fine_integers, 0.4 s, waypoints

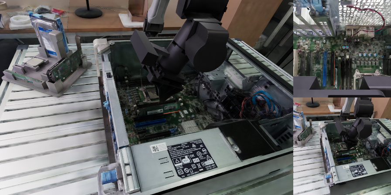R 399 133 88, 22 -36 -91, -84 -54 1, 23. Camera 723 143 398, -69 -11 -71, -27 96 11
39852,13310,8849,25249,-13736,5530,2275

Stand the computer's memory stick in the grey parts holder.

40471,14018,7825,25212,-13914,5708,2288
